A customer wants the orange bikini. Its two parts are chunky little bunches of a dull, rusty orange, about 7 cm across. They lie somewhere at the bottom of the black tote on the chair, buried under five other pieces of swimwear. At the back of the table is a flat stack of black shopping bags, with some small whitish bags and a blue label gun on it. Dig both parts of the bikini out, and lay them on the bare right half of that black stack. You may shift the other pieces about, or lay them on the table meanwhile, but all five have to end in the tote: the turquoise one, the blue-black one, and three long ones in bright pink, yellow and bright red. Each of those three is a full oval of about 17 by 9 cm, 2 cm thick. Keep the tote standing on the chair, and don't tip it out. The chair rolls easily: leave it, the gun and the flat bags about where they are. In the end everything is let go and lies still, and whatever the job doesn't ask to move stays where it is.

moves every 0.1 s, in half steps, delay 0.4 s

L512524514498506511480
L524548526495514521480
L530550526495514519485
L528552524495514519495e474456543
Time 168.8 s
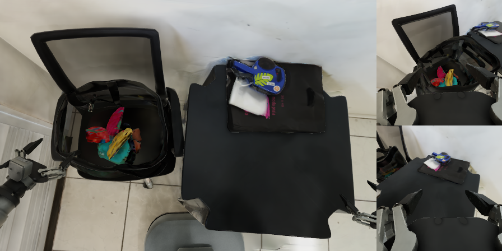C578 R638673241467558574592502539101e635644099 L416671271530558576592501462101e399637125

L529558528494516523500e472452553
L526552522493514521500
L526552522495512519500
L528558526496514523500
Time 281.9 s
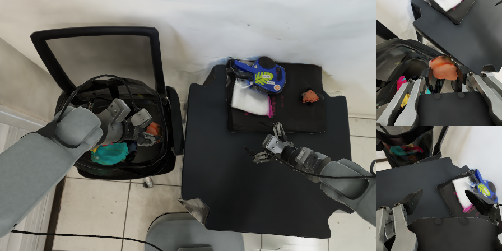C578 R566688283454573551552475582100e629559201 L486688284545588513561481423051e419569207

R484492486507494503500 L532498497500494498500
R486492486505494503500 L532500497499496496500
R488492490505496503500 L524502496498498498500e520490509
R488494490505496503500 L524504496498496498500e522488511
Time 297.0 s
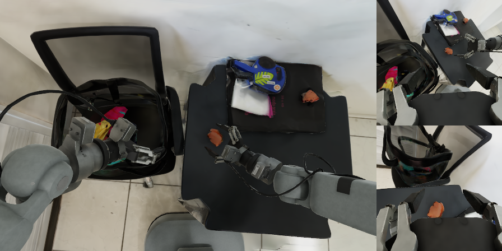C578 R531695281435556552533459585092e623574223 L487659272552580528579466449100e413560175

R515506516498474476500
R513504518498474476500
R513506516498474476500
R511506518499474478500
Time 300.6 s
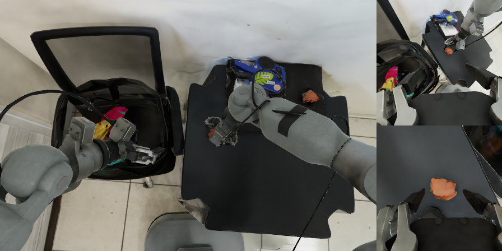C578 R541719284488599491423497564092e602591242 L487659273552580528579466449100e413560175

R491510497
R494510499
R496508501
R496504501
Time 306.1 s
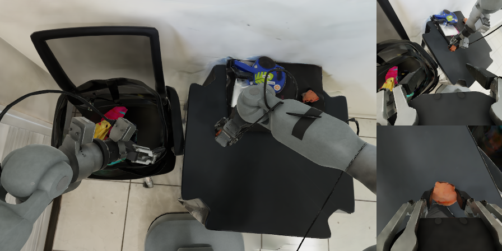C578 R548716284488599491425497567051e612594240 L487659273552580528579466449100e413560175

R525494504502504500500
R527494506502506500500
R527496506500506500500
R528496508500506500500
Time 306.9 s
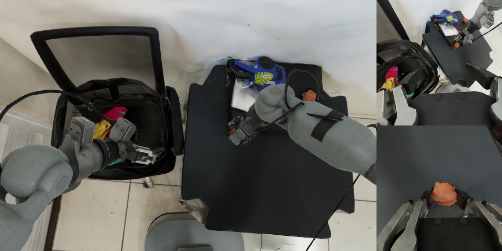C578 R559716284487599492431497572051e620593236 L487659273552580528579466449100e413560175

R528494508500506500500
R530494509502506502500
R530494509502506502500
R530494507500506500500
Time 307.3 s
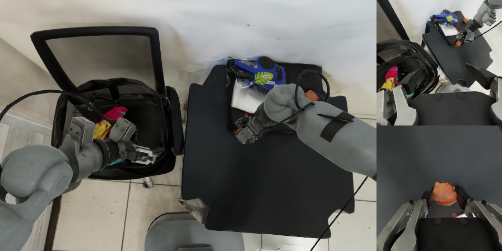C578 R565716285487599492434497575051e624593234 L487659273552580528579466449100e413560175

R528494508500506500500
R530494509502508500500
R528494510502506500500
R528494508502506500500
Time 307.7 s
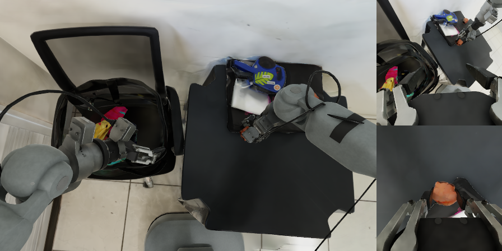C578 R571716286487599493436497577051e627594232 L487659273552580528579466449100e413560175

R528494510
R532494509500506500500
R530494509500506500500
R532494509502508502500
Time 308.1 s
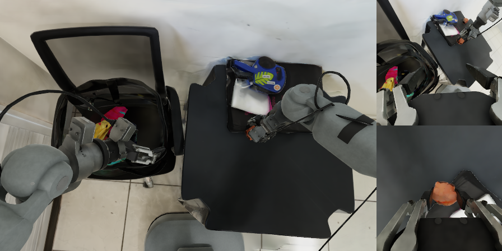C578 R577716286487599494440497580051e630594230 L487659273552580528579466449100e413560175

R530494509502508502500
R530496509
R528494510500504500500
R530494511500506500500
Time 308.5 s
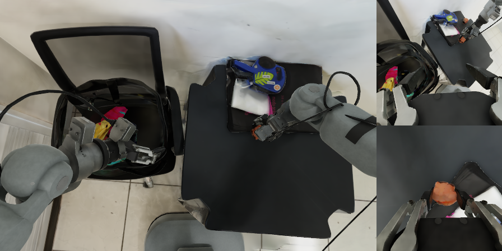C578 R583715287486599494443497582051e633594228 L487659273552580528579466449100e413560175

R530494511502508500500
R530496509502506500500
R530494509502506500500
R532494511502506500500
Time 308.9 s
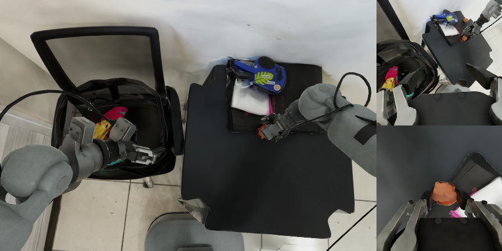C578 R589715288486599494446497584051e635595226 L487659273552580528579466449100e413560175

R530494511500506500500
R530494511500506500500
R529496514502506500500
R530498511500508500500
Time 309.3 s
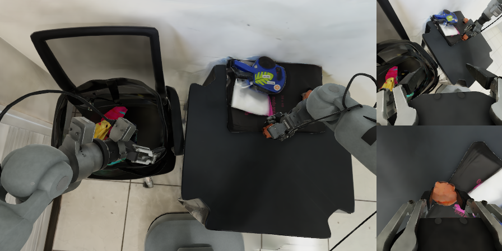C578 R594716289486599495449497586051e637595224 L487659273552580528579466449100e413560175

R530496513500506500500
R530496513500506500500
R530498513500508500500
R528498512500508502500
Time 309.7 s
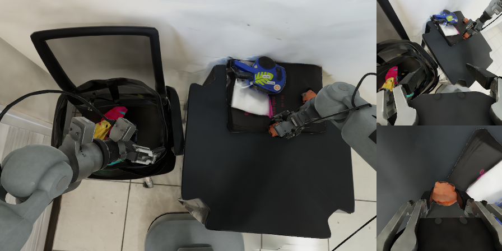C578 R600715291486599496452497588051e639596223 L487659273552580528579466449100e413560175

R528498512502506502500
R529498516502506500500
R529498518500506500500
R529496518500508500500
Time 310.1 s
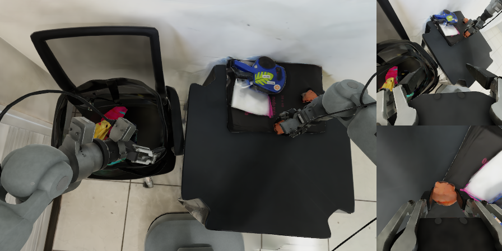C578 R605715292485599496456497590051e640597222 L487659273552580528579466449100e413560175

R527496518502508500500
R527496518500506500500
R527498516500506500500
R525498520502508500500
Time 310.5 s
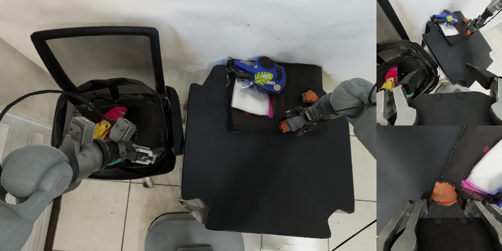C578 R611715295485599497460497591051e640598222 L487659273552580528579466449100e413560175

R522496521500506500500
R525496520500506500500
R524496525502506500500
R522496523502506502500
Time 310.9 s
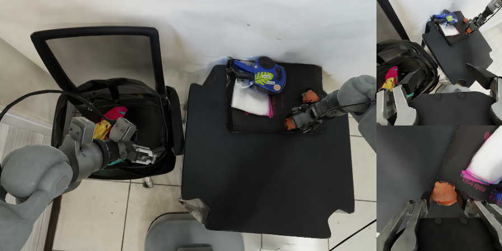C578 R616715298486599498464497593051e640599223 L487659273552580528579466449100e413560175

R517496520500506502500
R517496518
R515496518502504500500
R513500516
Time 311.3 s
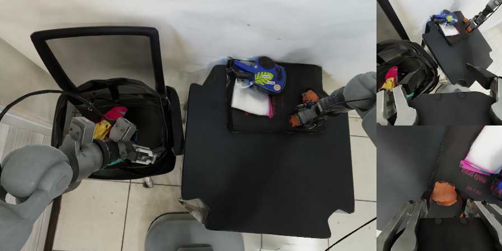C578 R621716301485599498467497594051e640601224 L487659273552580528579466449100e413560175

R508504513
R506506511500504500500
R504506512
R504504512
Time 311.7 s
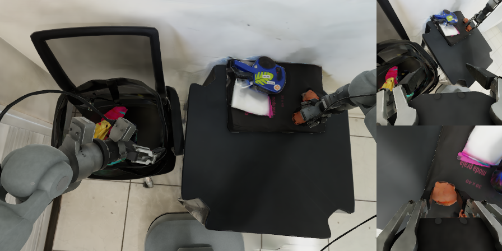C578 R625716303486599498470497595051e639603225 L487659273552580528579466449100e413560175

R504502510
R504502510
R504502510502502502500
R504502510
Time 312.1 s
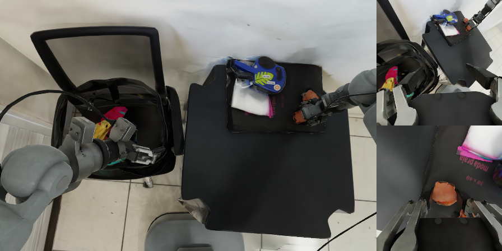C578 R626718304486599498471498596051e638604227 L487659273552580528579466449100e413560175

R504502510
R506504509500504500500
R504502510
R504502510
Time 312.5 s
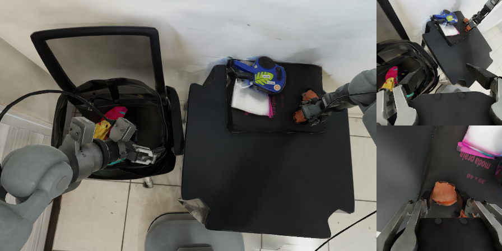C578 R627719305485599499472497596051e637606227 L487659273552580528579466449100e413560175

R504502510
R503504508
R503504506
R503504504
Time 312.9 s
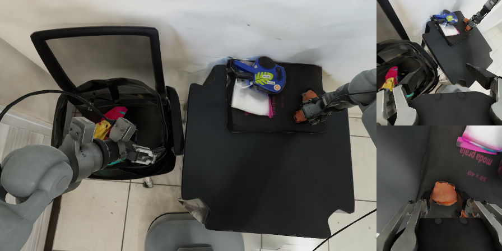C578 R628721306486599499473497596051e637607228 L487659273552580528579466449100e413560175

hold
hold
hold
hold
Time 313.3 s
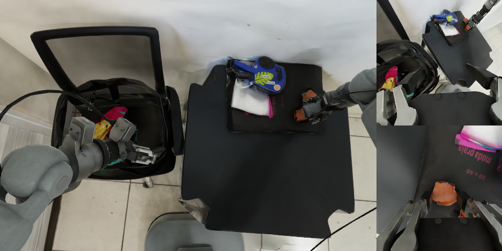C578 R629721307485599499473497596051e636608229 L487659273552580528579466449100e413560175

R500498502502502500532
R500498500500502500532
R500496498500500500523
R501494504502500502506
R501482504
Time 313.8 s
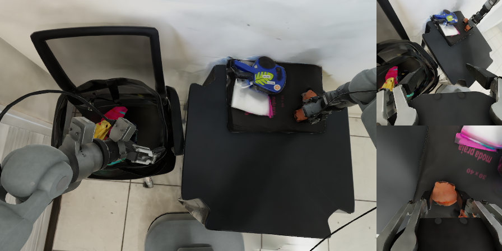C578 R629722307486599499474497596059e636608229 L487659273552580528579466449100e413560175

R504472501
R502466502
R502468502
R500472502
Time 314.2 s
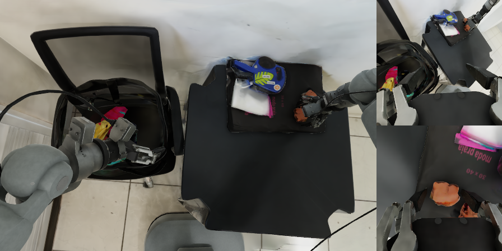C578 R629721307485599499474497596082e637607228 L487659273552580528579466449100e413560175

R500472502
R502470500
R502468502e494478499
R502468502e492476499
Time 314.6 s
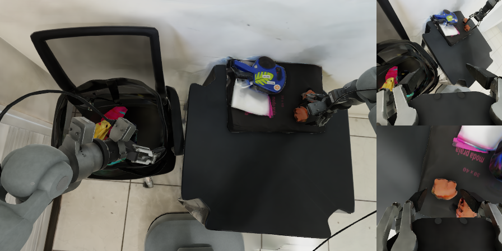C578 R630715307485599500474496596082e638605227 L487659273552580528579466449100e413560175

R506470501
R504470499
R502468500
R504468499
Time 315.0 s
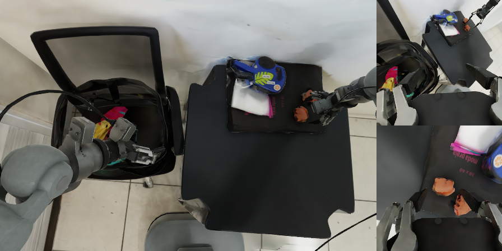C578 R631709307485599500474496596082e638601226 L487659273552580528579466449100e413560175

R504470501
R502470502e492480501
R503480504e490484502
R505490503
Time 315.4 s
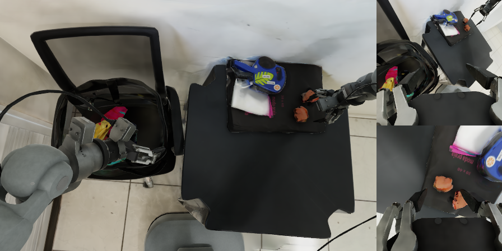C578 R632703307485599500474496596082e637598225 L487659273552580528579466449100e413560175

hold
hold
hold
hold
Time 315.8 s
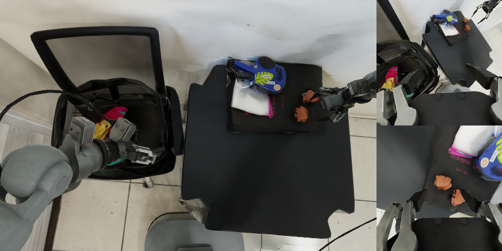C578 R632699307485599500474496596082e637596225 L487659273552580528579466449100e413560175

hold
hold
hold
hold
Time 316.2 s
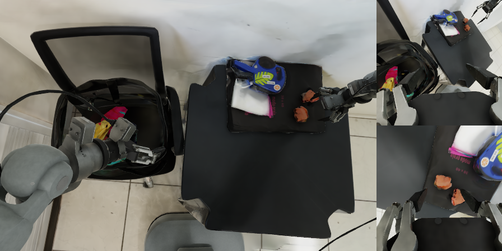C578 R632699307485599500474496596082e637596225 L487659273552580528579466449100e413560175

hold
hold
hold
hold
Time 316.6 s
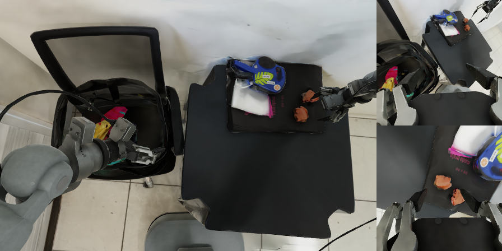C578 R632699307485599500474496596082e637596225 L487659273552580528579466449100e413560175

hold
hold
hold
hold
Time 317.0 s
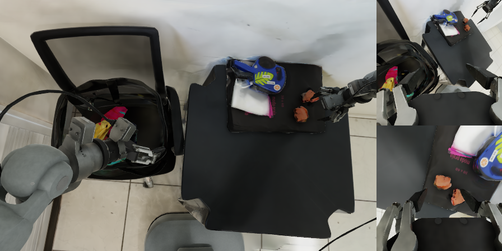C578 R632699307485599500474496596082e637596225 L487659273552580528579466449100e413560175

done
